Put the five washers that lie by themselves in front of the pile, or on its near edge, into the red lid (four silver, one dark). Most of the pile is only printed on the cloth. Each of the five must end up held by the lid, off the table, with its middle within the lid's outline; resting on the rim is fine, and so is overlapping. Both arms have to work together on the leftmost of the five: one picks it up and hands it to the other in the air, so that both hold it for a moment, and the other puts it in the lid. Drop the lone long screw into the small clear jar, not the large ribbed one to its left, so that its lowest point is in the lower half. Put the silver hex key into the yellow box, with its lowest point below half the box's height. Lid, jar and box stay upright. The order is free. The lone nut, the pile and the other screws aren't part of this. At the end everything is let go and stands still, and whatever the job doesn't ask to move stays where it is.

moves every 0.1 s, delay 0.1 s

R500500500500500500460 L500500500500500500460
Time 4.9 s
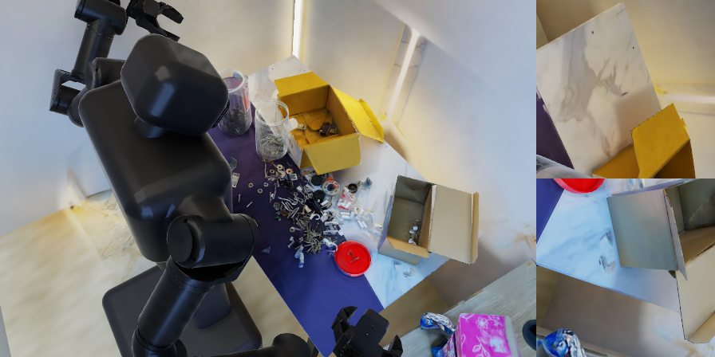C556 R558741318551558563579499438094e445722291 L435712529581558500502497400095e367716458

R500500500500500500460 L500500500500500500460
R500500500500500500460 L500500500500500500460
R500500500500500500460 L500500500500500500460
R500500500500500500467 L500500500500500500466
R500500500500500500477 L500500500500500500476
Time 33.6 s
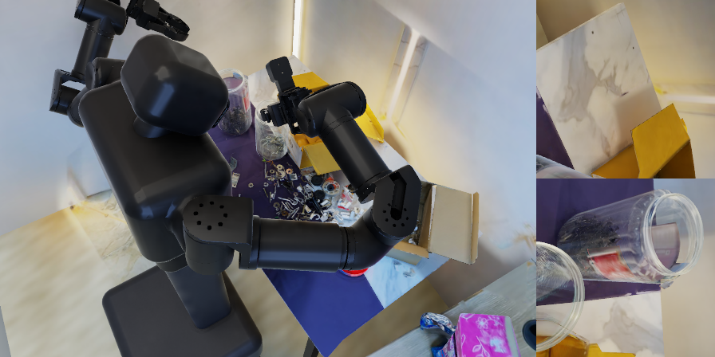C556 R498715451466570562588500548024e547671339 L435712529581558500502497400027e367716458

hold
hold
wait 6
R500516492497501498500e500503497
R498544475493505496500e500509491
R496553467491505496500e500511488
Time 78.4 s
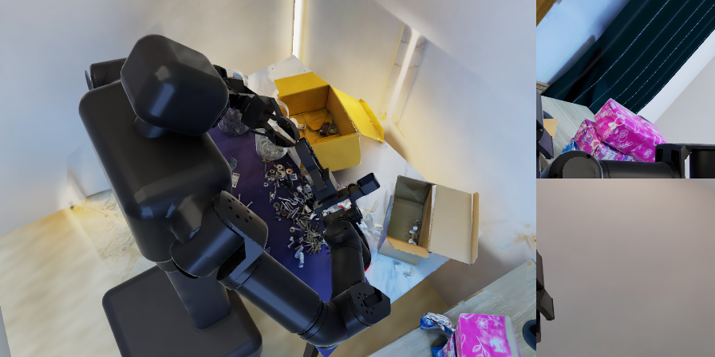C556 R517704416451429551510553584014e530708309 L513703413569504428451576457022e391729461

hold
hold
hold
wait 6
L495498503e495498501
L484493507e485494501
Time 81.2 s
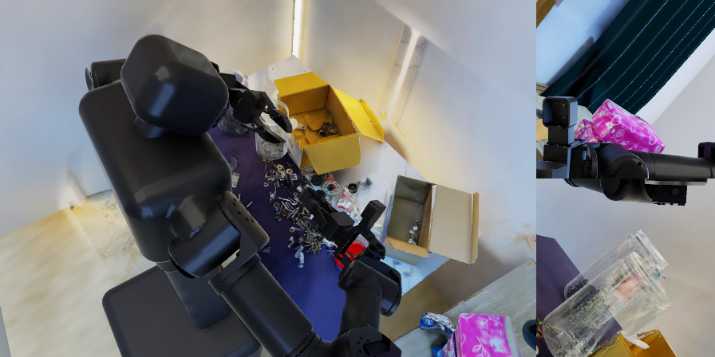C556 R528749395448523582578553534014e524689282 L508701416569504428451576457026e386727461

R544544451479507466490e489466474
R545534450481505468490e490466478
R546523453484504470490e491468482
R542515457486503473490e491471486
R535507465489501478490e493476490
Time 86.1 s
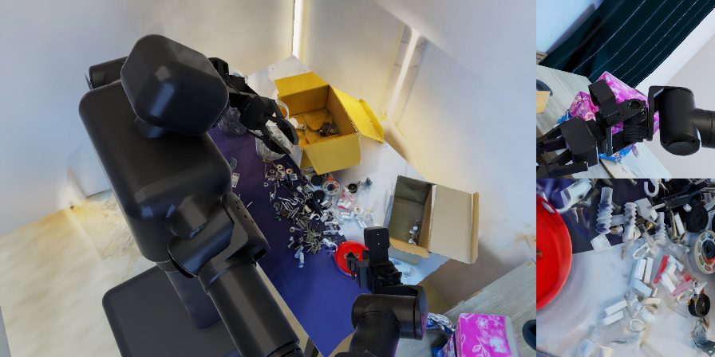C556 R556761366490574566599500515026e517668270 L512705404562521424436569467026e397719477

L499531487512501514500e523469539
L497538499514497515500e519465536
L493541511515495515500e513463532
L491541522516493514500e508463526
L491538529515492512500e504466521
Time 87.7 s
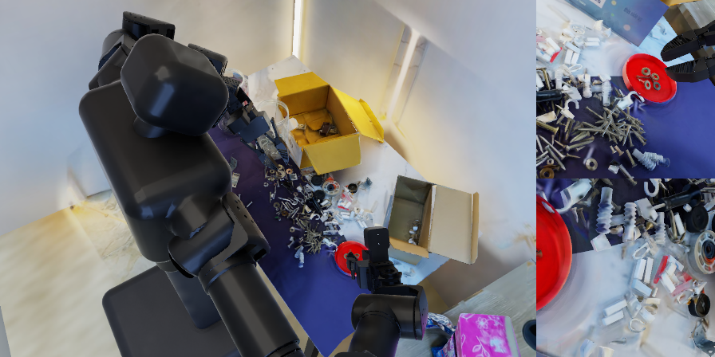C556 R556761366490574566599500515026e517668270 L507735417555567450417550474026e408695498

L510516489496497510500e533505501
L509523487498497513500e543502501
L506528486501499515500e551496500
L500533489505500518500e557489499
L494537498511501519500e560481497
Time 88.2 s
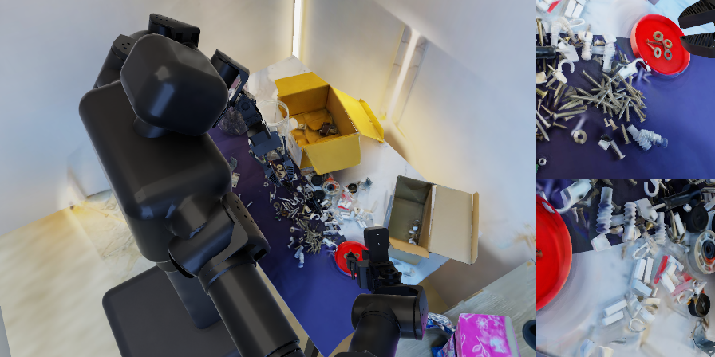C556 R556761366490574566599500515026e517668270 L508748410538579451408525470026e427694497

L489537510516501519500e559472494
L485534524521501518500e555466492
L485528538524501516500e549462490
L485519546524500514500e541461489
L488511549523499511500e532464489
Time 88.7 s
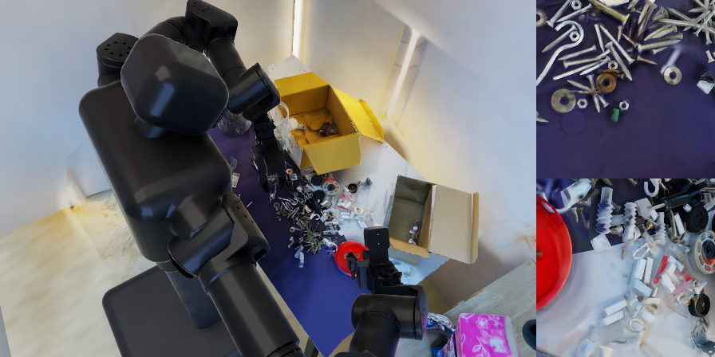C556 R556761366490574566599500515026e517668270 L499765422508598482403503476026e452681493

L493504542519499507500e523472490
L497500528512499504500e513482494
L500499513505500501500e504492498
L501499504
hold
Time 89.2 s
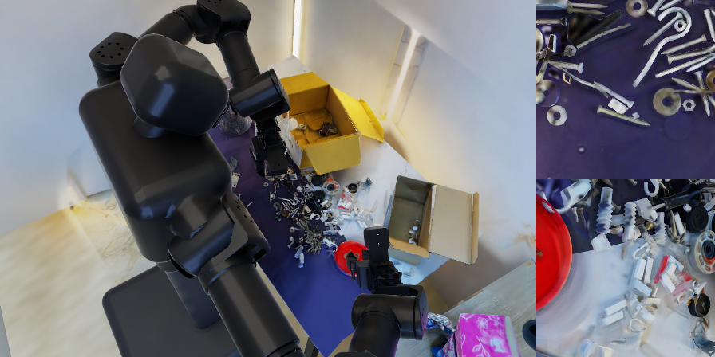C556 R556761366490574566599500515026e517668270 L497766434501600500403501475026e460672490

hold
hold
L501504501
L500507501
L499508500
L499508499e504494498
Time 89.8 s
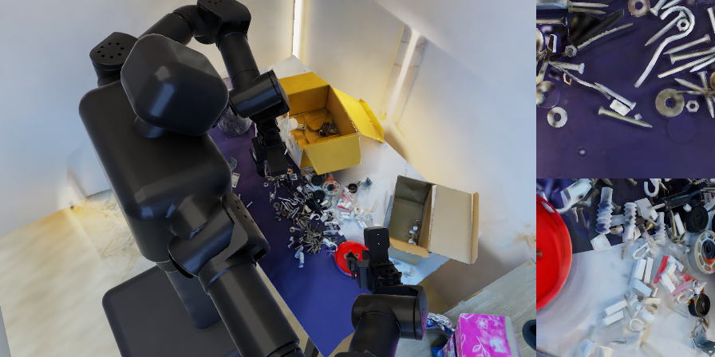C556 R556761366490574566599500515026e517668270 L496768434501600500403501475026e460672489

L500508499e505491497
L502506502
L500506501
L500504500
L500504499e504491497
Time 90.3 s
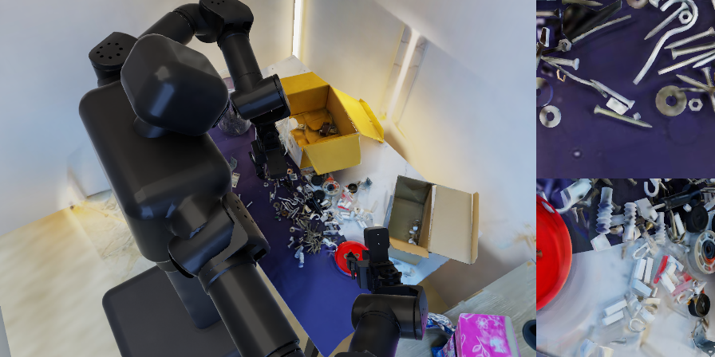C556 R556761366490574566599500515026e517668270 L496771434501600500403501475026e461670489

L500504499e505489497
L502503502
L501503501
L501503500
L501504500
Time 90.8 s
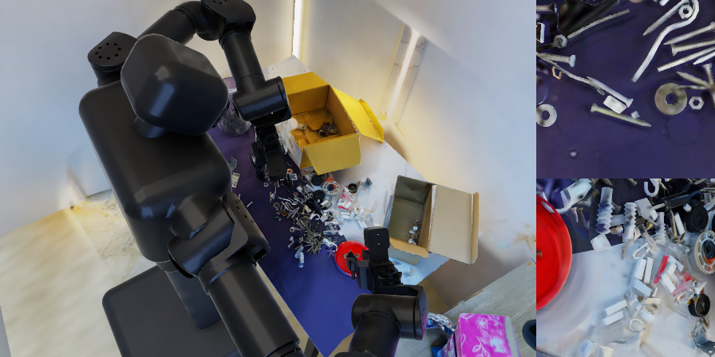C556 R556761366490574566599500515026e517668270 L496772434501600500403501475026e462668488

L500503501e503492498
L498502502e502489499
L499500503
L499500504
L498500503
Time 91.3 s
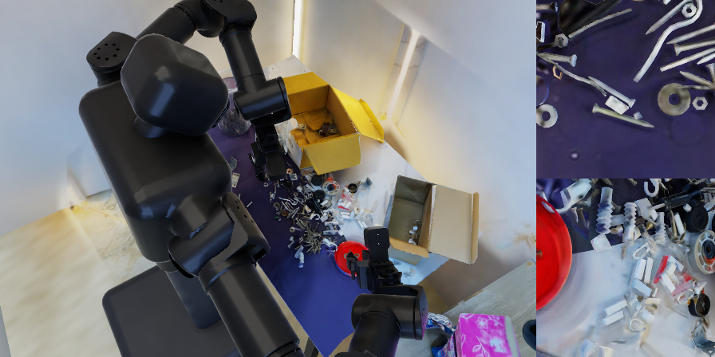C556 R556761366490574566599500515026e517668270 L496773435501600500403501475026e463666488

L498501503
L498501503
L498500504
L498500504e500492500
L499500503500500500483e501493499
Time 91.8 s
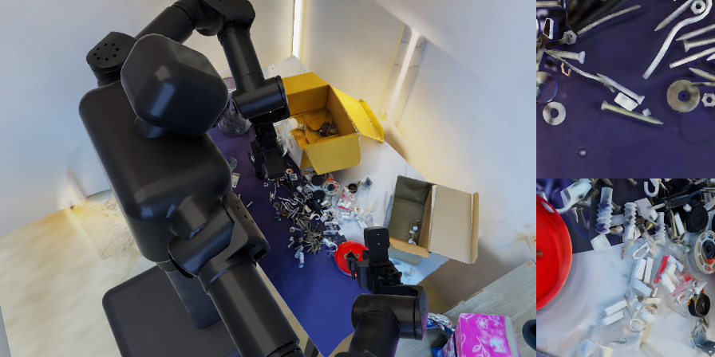C556 R556761366490574566599500515026e517668270 L495773436501600500403501475026e462665488

L500500502500500500483
L500501501500500500487
L499501500500500501494
L499501500500500501494
L499501500500500500494
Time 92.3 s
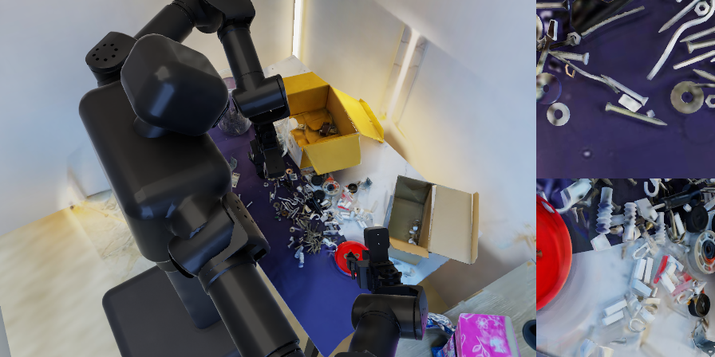C556 R556761366490574566599500515026e517668270 L495773436501600500403501475016e462664488

hold
hold
hold
hold
L499496499
L499491498
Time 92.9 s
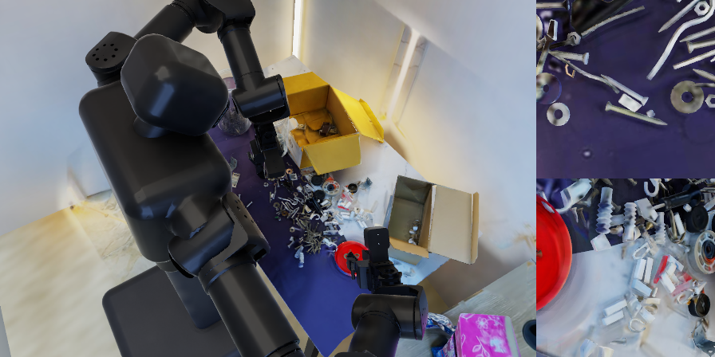C556 R556761366490574566599500515026e517668270 L495773436501600500403501475016e462663488

L500488495
L503487493
L503491495
L504495497e503494497
L503497499
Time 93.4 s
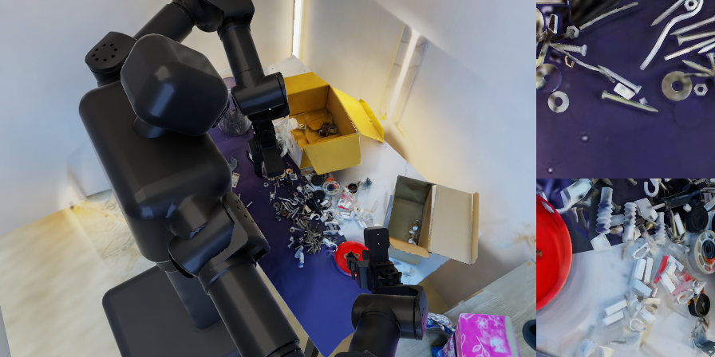C556 R556761366490574566599500515026e517668270 L494769434501600499403500475016e462662488

L503498500
L503499500
L503499499
L502499499
L502499499
hold
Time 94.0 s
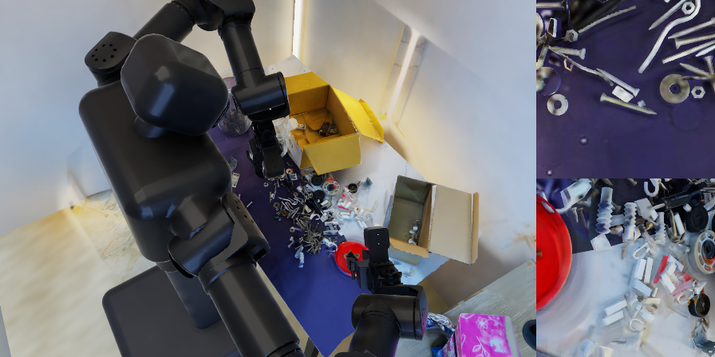C556 R556761366490574566599500515026e517668270 L495768434501600500403501475016e463659487

hold
L506491498500498500490e501496499
L519469494499496498490e503485496
L533443488498494496490e503472494
L536427482496493495490e502466492
L529428478495495495490e500468492
L517449484497497497490e500477494
